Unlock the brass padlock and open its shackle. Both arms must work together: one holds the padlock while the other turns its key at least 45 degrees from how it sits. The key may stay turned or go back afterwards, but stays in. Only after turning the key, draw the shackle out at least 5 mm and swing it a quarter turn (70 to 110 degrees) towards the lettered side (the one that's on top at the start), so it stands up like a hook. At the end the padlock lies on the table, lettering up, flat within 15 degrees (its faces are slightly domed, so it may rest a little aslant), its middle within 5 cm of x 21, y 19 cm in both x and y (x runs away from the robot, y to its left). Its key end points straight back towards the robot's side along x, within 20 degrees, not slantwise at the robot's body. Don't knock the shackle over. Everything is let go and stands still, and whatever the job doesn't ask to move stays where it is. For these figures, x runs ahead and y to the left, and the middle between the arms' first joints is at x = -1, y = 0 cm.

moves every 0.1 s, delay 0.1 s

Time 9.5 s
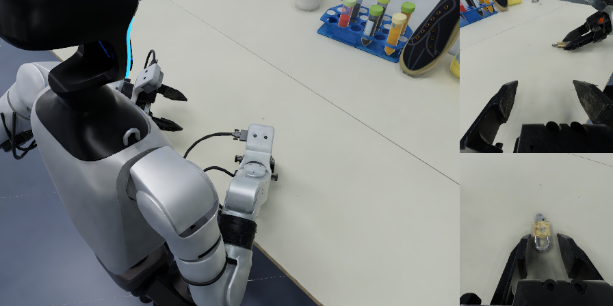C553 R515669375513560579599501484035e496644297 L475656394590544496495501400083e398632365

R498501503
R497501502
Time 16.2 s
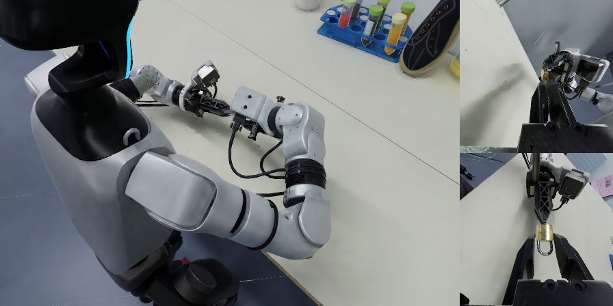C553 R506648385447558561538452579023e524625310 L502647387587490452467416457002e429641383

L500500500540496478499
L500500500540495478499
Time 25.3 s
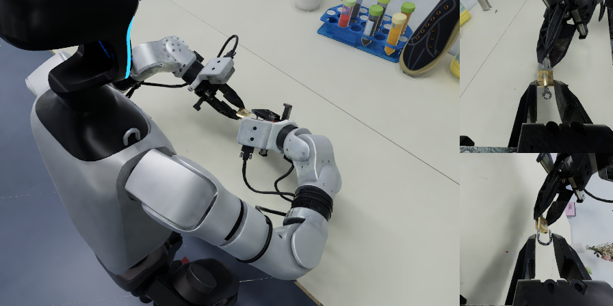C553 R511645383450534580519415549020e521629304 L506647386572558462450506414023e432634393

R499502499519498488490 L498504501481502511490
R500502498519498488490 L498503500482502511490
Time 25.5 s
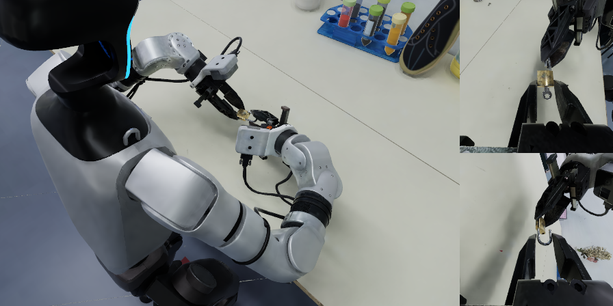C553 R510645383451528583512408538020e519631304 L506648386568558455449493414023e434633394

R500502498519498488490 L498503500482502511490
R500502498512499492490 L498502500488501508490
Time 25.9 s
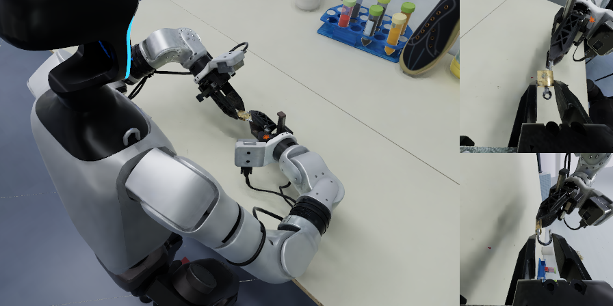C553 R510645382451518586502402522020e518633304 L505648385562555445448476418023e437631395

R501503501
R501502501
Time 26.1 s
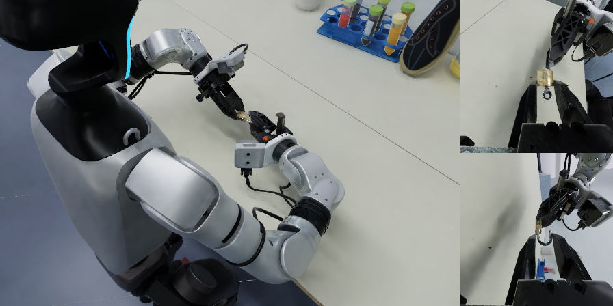C553 R510645382451518585501402522020e518633304 L505648385562555444448475418023e437631395

R501502501
R501502501
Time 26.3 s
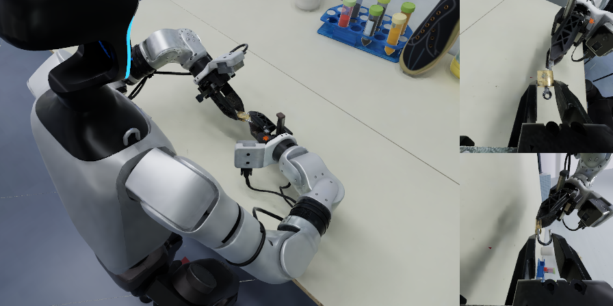C553 R510645382451518585501402522020e518633304 L505648385562555444448475418023e437631395

R501502501
R501502501499501501519
R501502501499501501519
R500502501499501501515
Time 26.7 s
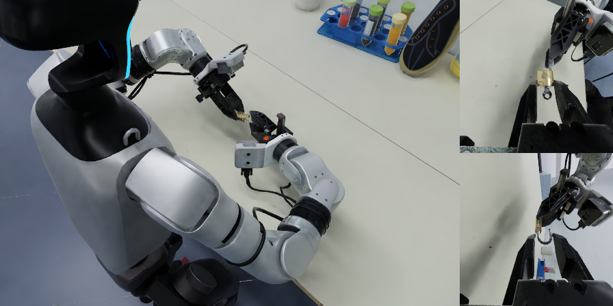C553 R512646382454520586501403523036e518632304 L505649385562555444449474418023e437631395

R495499500 L501498501
R495499500 L501498500
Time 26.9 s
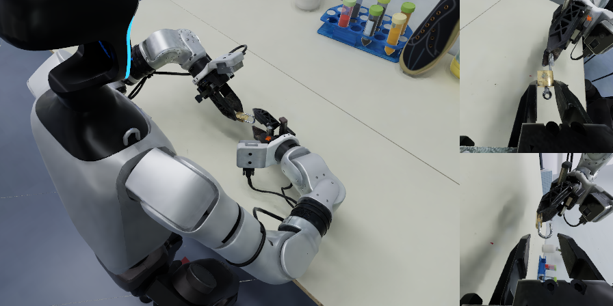C553 R512646382454520586501403523038e518632304 L505649386562555444449474418023e437631395

R495499500 L501498500
R497499500 L501498500
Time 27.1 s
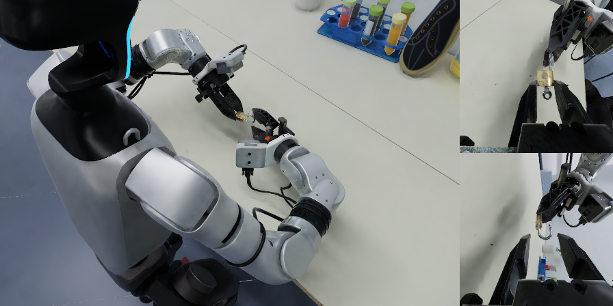C553 R511646382453520586502403523038e518633304 L505649386562555444449474418023e437631395

R501499498 L499499501
R505499496 L496499503
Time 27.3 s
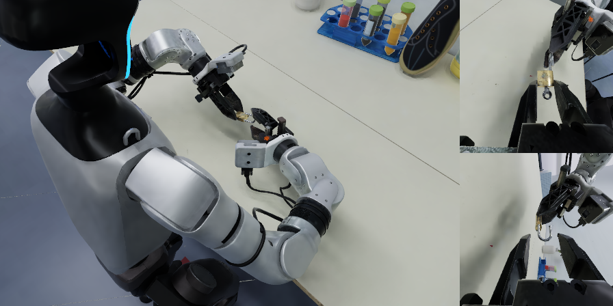C553 R511646382453519586502403523038e518632304 L505649386562555444449474418023e437631395

R511499494 L489502507502496500490
R515497493 L484504509502492501490
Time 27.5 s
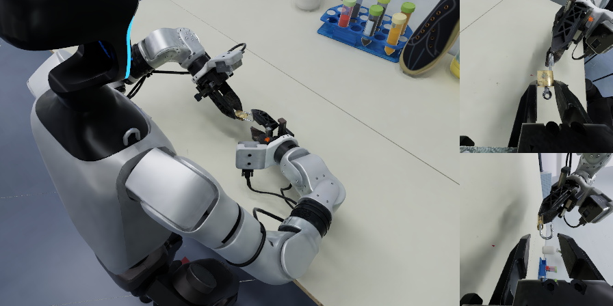C553 R512646381452520586502403523038e518632304 L503649387563556446450475417023e435631395

R516497493 L476508514503480502490
R515497493 L471509519505471503490
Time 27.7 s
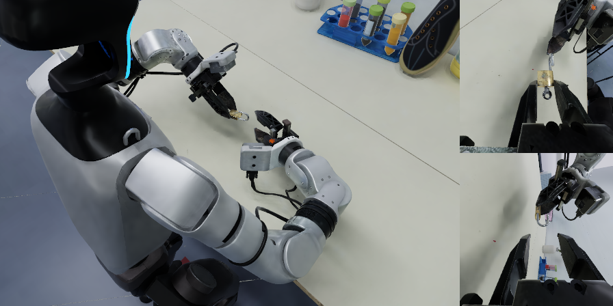C553 R514645380452519586503403523038e519631304 L499651389566558453459475412023e430633393

R515498493500500499507 L467509522506466503490
R515499493500500499507 L468508524508465502490
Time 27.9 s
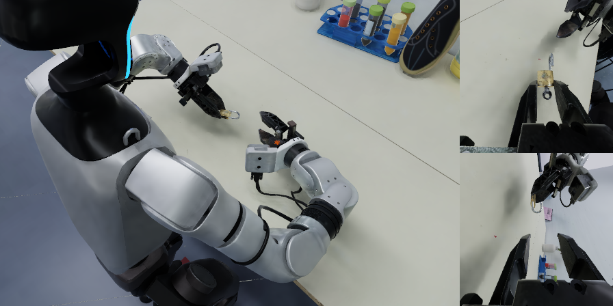C553 R516645379452519586503403523041e520629304 L493653393573561469479477405023e424636388

R515499493500501499507 L466510524508465503490
R514500492 L465510526508465503490
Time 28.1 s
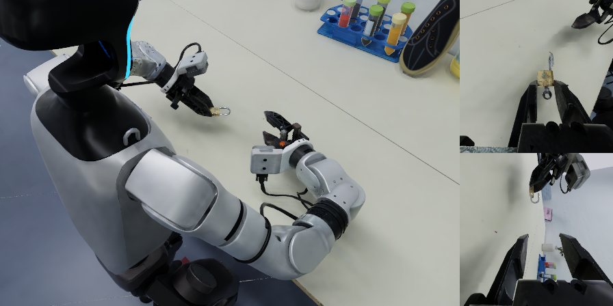C553 R518645378452519585502403523045e521628304 L487655396577563487499480402023e420639382

R514499493500501499505 L464512526508464504490
R513498494 L463515524507464504490
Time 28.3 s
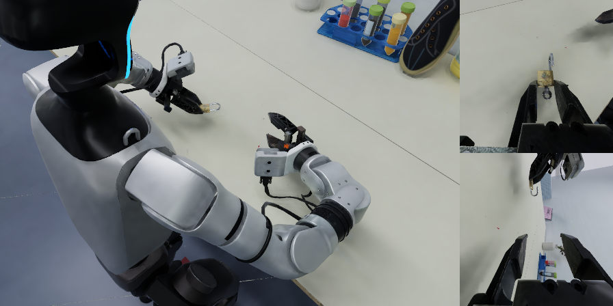C553 R520645377452518586502403522048e522627304 L481658400576564506520484403023e418642375

R509499496 L465518523507467505490
R506500497 L467520520507470505490
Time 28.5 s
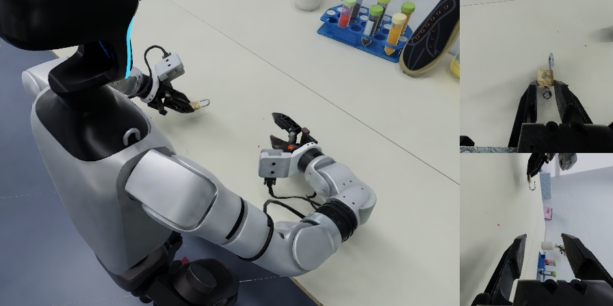C553 R521644376452519586502403523050e523627305 L475661404571566524541488410023e417644368

R504499499e505493498 L475516516506477504490
R504499500e505492497 L481512511505484503490
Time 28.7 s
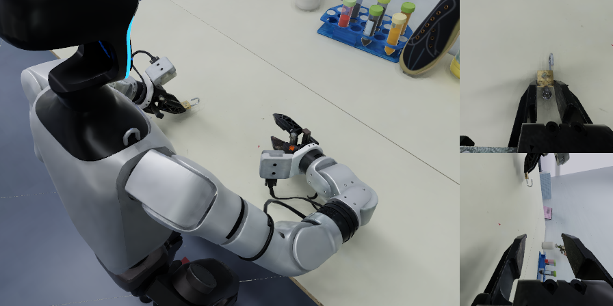C553 R522644376452518586502403522050e523626304 L470664408564567537556492418023e417645362

R503500500 L490506505503492502490
R501498501 L495505500501497501490
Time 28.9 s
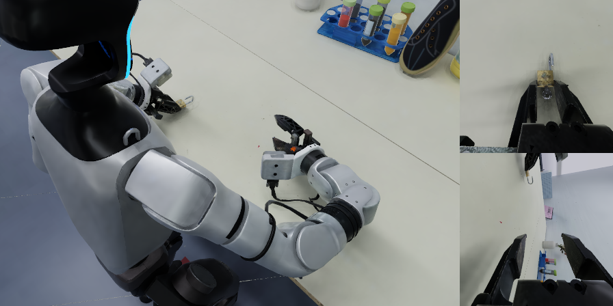C553 R522645376452519585502403523050e524625304 L468665410561566543561495421023e417645359

R503499500 L499503497
R503500500 L499503496
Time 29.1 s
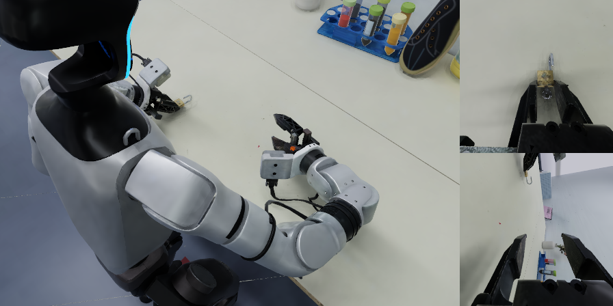C553 R522644376452519586502403523050e524625304 L468665410561566544562495421023e417645358

R502500500 L499503496
L499504495
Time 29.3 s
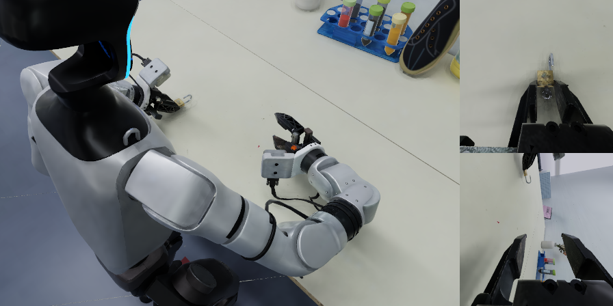C553 R522644376452519586502402522050e524625304 L467665410561566544562495422023e417645358

L500503496
L501501498
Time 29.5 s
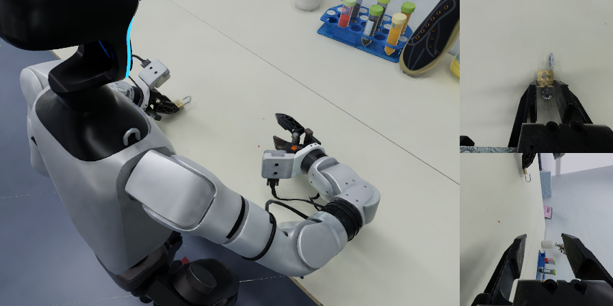C553 R522644376452519586502403522050e524625304 L467666409561566544562495422023e417645358

hold
hold
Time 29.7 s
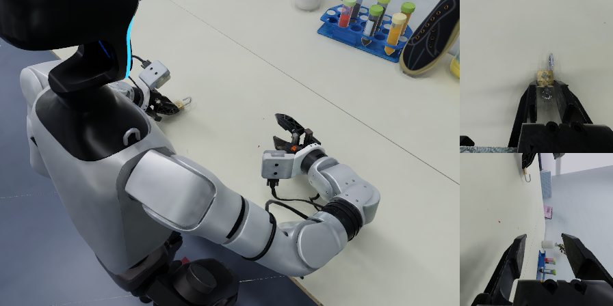C553 R522644376452519586502403523050e524625304 L467666409561566543562495421023e416645358

hold
L500503500
L500506500
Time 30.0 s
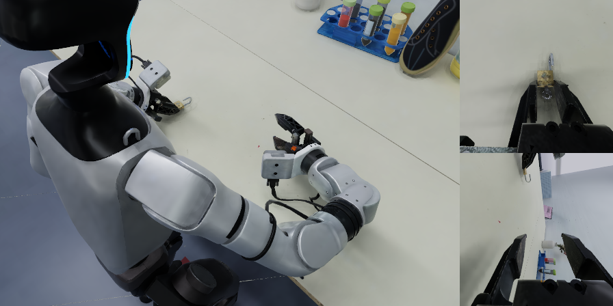C553 R522644376452519586502403523050e524625304 L468666409561566543561495421023e416645357

L500508500
L500509500499499500490
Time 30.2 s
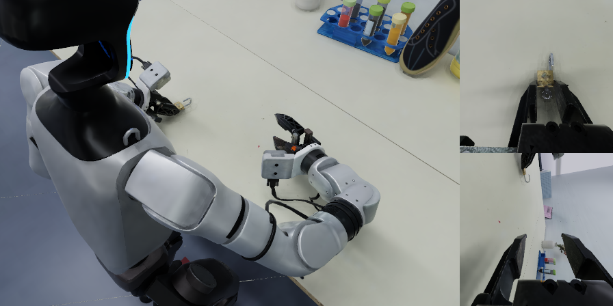C553 R522644376452519586502403523050e524625304 L467667409561566543562495421023e416645357

L500508500
L500509500
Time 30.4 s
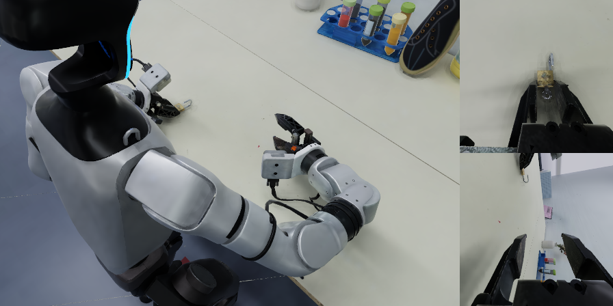C553 R522644376452519586502403523050e524625304 L468668409561566544562495422023e416645356

L499511499499499500490
L500500500500500500490
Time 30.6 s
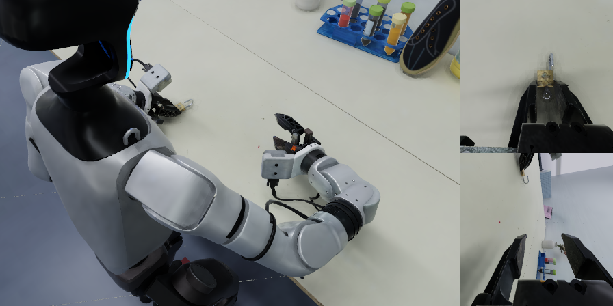C553 R522644376452519586502403523050e524625304 L469668410562564545562496421023e416645355

L500500500500500500490
hold
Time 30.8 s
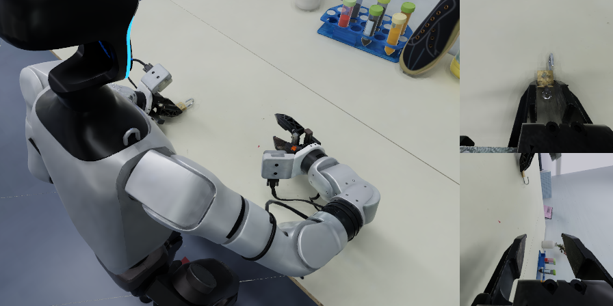C553 R522644376452519586502403523050e524625304 L468668410562564545562496422023e416645355

hold
hold
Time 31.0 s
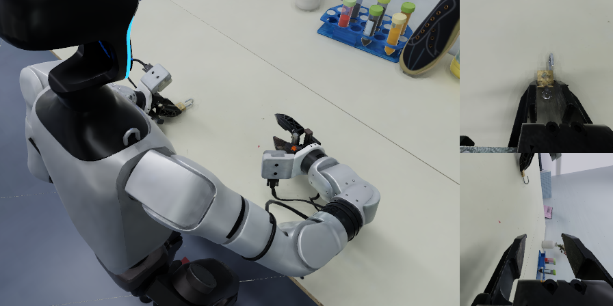C553 R522644376452519586502403523050e524625304 L468668410562564545562496422023e416645355

hold
L500501499499500500520
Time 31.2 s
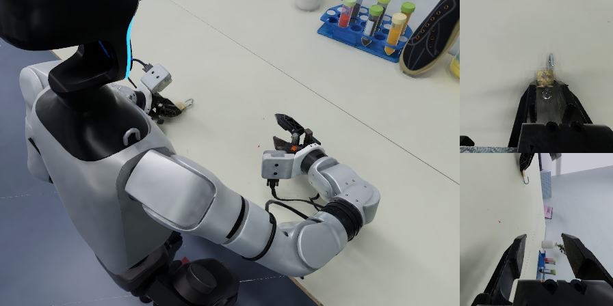C553 R522644376452519586502403523050e524625304 L468668410562564545562496422023e416645355

L500501499499500500520
L500501499499500500516
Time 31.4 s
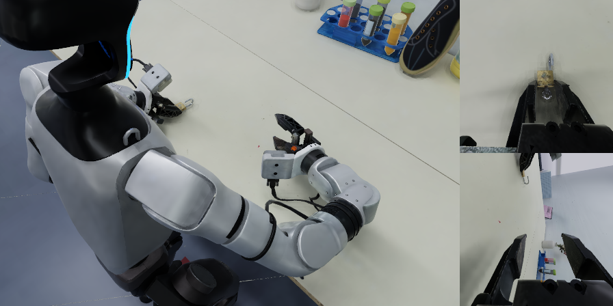C553 R522644376452519586502403523050e524625304 L469668410562564545562496421039e416645355

hold
hold
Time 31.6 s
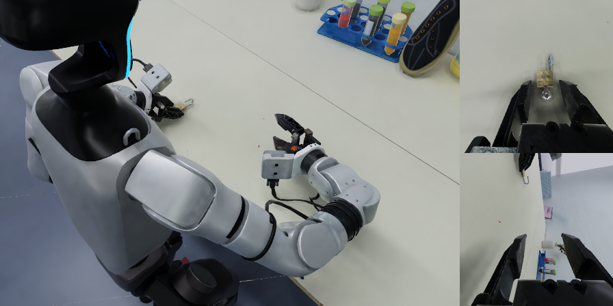C553 R522644376452519586502403523050e524625304 L469668410562564545562496421042e416645355

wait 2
L498490500502500497500
L496478501505499494500
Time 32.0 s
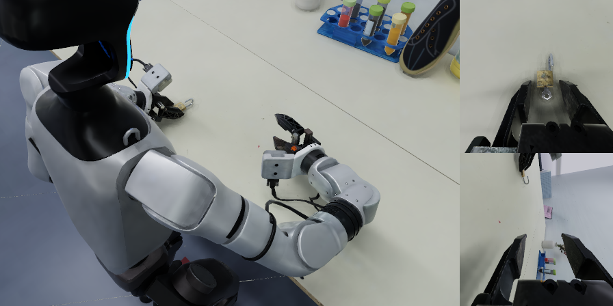C553 R522644376452519586502403523050e524625304 L468668410562564546562496422042e416645355

L497467501508500491500
L500462502509501490500
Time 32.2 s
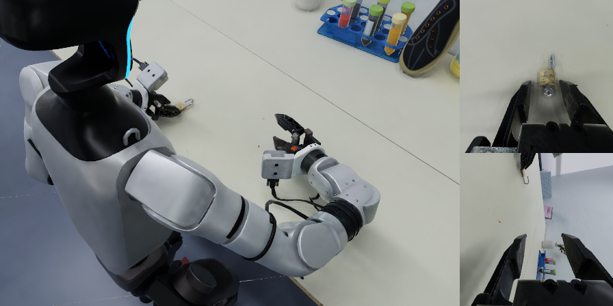C553 R522644376452519586502403523050e524625304 L467664410564560548563495423042e415644354

L501473502507501493500
L501485501504501496500
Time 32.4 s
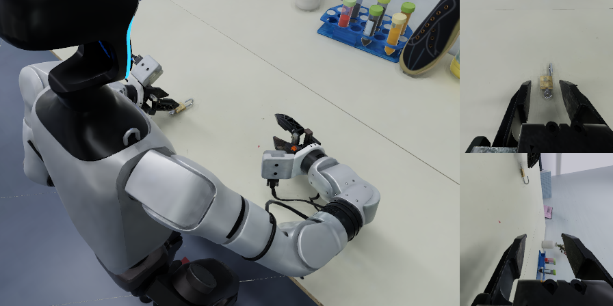C553 R522644376452519586502403523050e524625304 L466658411566555551563496422042e415644353

L501495499
L502496499
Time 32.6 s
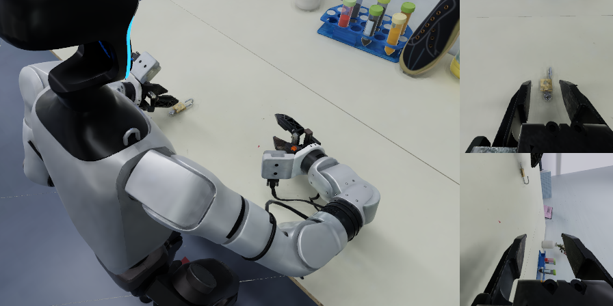C553 R522644376452519586502403523050e524625304 L466658411567555551563496422042e415644353

L502496500
L503496500
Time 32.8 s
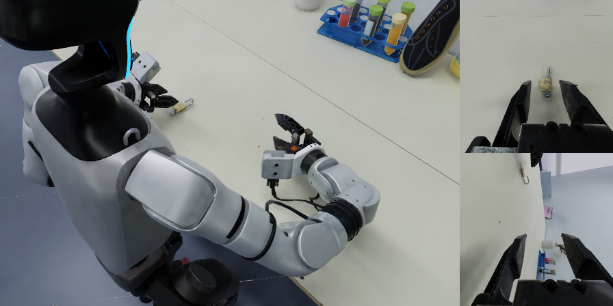C553 R522644376452519586502403523050e524625304 L466658411567554551563496422042e415644353

L502496500
L501498500
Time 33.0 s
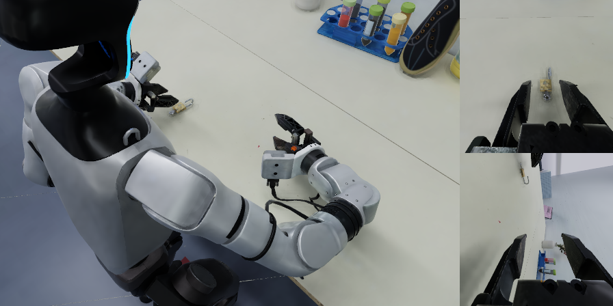C553 R522644376452519586502403523050e524625304 L467657411567554551562496422042e415644353

hold
hold
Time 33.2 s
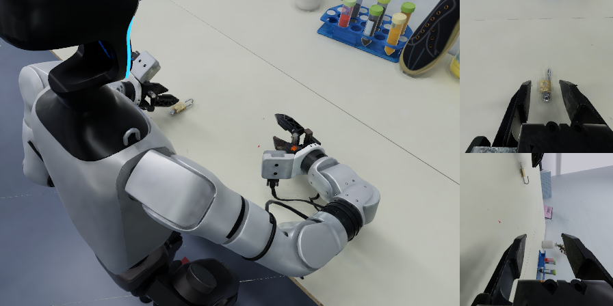C553 R522644376452519586502403523050e524625304 L467657411568553551562496422042e415644353

hold
hold
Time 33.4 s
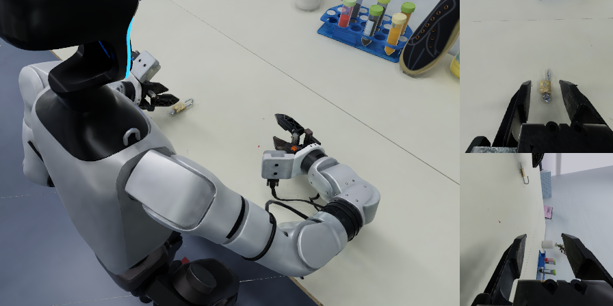C553 R522644376452519586502403523050e524625304 L467657411568553551562496422042e415644353

hold
hold
